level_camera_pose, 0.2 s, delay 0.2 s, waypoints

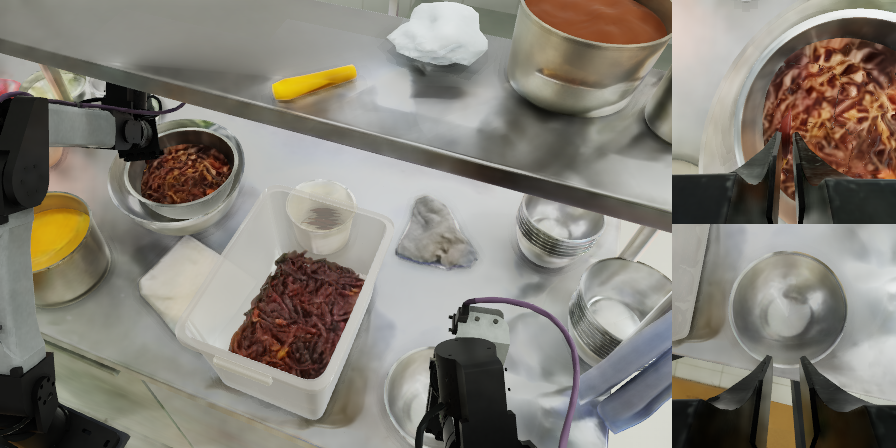R 149 665 245, 11 68 72, 99 0 -16, 21. L -386 727 771, -21 66 72, 97 8 21, 9. Camera 872, 0 78 63, 100 0 0
R537666311511568572599500484021 L403682443479566572597508521009

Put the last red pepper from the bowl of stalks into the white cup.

R537666311512568572599500484022 L406679445480567572598507521006
